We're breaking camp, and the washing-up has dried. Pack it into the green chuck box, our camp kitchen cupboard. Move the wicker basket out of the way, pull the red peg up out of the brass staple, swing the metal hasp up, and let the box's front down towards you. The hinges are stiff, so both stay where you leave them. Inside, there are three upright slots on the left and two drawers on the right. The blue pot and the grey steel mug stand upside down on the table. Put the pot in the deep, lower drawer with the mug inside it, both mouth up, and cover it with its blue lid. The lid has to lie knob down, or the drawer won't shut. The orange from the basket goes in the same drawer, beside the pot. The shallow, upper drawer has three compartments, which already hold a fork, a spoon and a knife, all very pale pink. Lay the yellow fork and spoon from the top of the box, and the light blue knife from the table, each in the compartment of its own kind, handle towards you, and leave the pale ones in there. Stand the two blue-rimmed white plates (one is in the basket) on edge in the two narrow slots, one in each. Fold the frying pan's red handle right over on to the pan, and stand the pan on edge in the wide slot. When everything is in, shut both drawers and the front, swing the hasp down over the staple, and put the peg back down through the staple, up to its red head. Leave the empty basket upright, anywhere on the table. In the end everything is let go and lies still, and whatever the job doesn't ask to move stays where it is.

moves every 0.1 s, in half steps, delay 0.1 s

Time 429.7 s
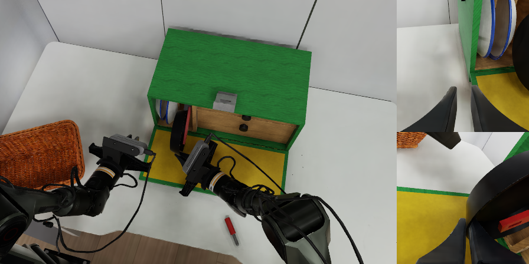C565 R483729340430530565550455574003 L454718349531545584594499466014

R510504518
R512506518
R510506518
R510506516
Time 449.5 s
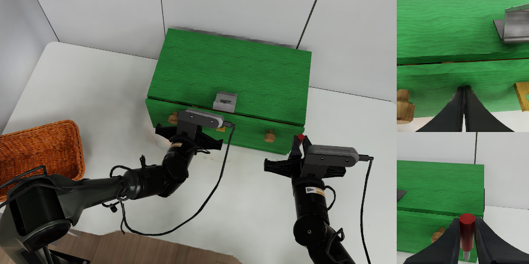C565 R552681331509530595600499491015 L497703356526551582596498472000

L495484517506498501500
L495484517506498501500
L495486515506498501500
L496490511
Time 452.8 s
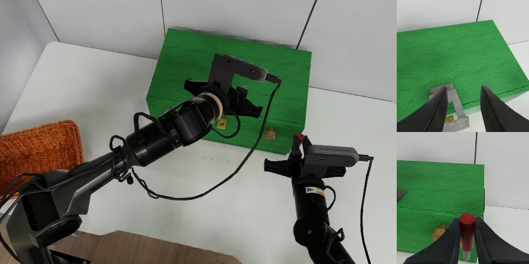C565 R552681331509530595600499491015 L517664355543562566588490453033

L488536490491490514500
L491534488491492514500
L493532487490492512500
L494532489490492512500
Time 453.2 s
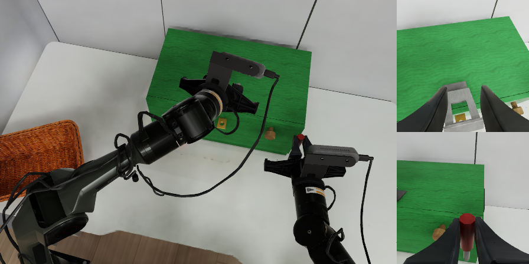C565 R552681331509530595600499491015 L514665357535564568591495459033

L494532489490492512500
L493532487492494510500
L497532484491496508500
L503530483491498506500
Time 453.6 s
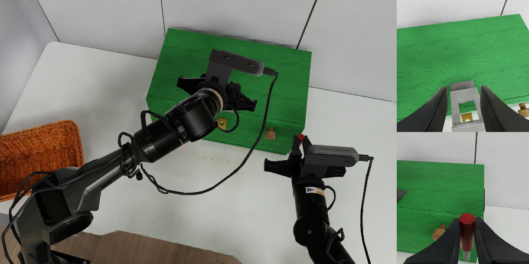C565 R552681331509530595600499491015 L512665359530566569593498462033

L502530481491498506500
L505530483491498506500
L505530483491500506500
L505528483493500506500
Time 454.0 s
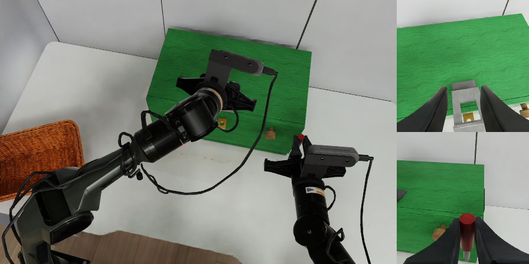C565 R552681331509530595600499491015 L512666359529566569593498463033

L506524482493500504500
L507520484495500503500
L505516487
L504510491
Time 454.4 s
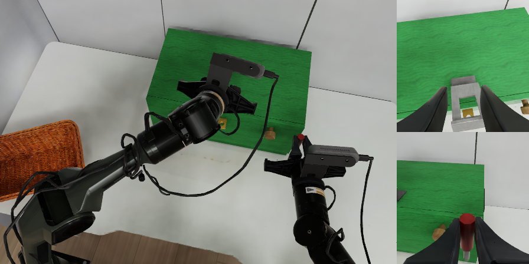C565 R552681331509530595600499491015 L512668357527568568593499464033

L501504496
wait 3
L504510507
L507522515
L508532509
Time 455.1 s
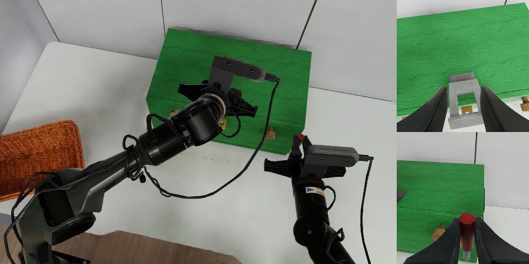C565 R552681331509530595600499491015 L512670356526569567593500464033

L506534501502498498500
L499532486505496497500
L494522471509494494500
L494520460511494494500
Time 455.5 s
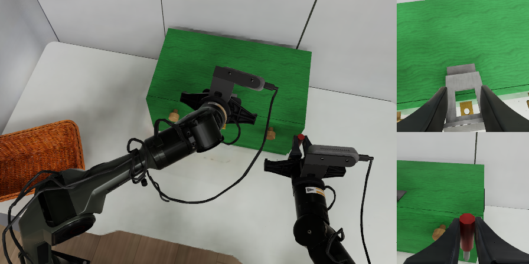C565 R552681331509530595600499491015 L512678355524570567594500466033

L495524458511494494500
L497532464511494494500
L497538468511494494500
L499542476511494494500
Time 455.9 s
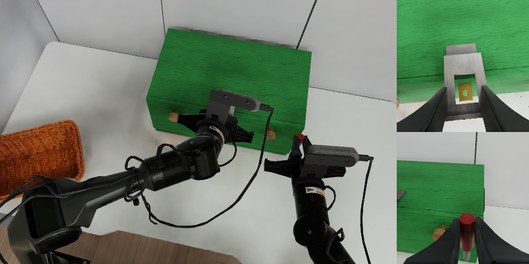C565 R552681331509530595600499491015 L511685348522567570595500470033

L502544481511494496500
L504546491511494496500
L505550497511494496500
L508558507509496496500
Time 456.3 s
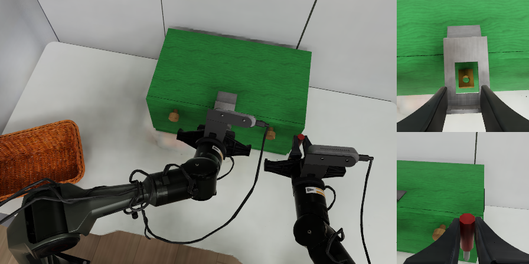C565 R552681331509530595600499491015 L510693344519564575597500475033

L509562514510496498500
L513558522508496498500
L512548528508496498500
L510536527
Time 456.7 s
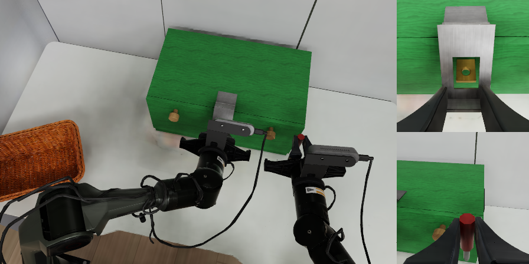C565 R552681331509530595600499491015 L511703346517560578598499479033

L506526527
L506520527
L504516528
L503512526
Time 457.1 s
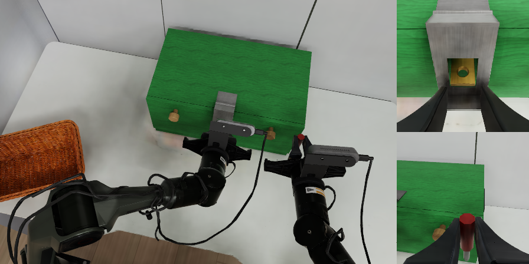C565 R552681331509530595600499491015 L512708349517560578598499479033

L505506525
L507504525
L508502527
L508500527
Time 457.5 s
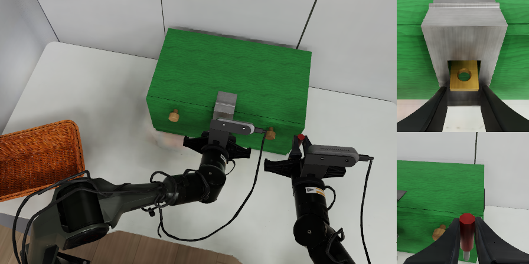C565 R552681331509530595600499491015 L512710350517560578598499479033

L506498521
L506494517
L505492515
L503492514
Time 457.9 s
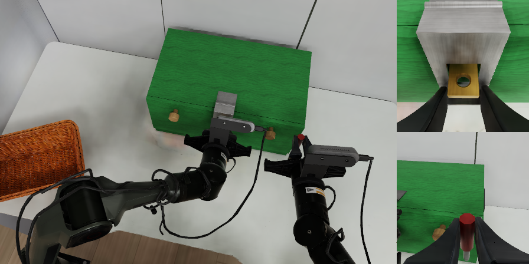C565 R552681331509530595600499491015 L513711352517560578598499479033

L503492514
L503492514
L504490511
L502492508
L501492504
L501494504
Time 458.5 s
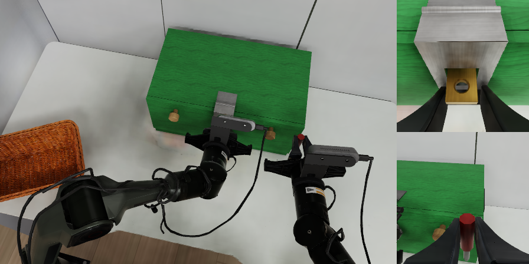C565 R552681331509530595600499491015 L513711353518559578598499479033

L501494504
L501494504
L501494504
L501496504
L500494502
L493490475498502500500
L487484446494504501500
L485486448494504501500
L483522436484508503500
L478560433475510505500
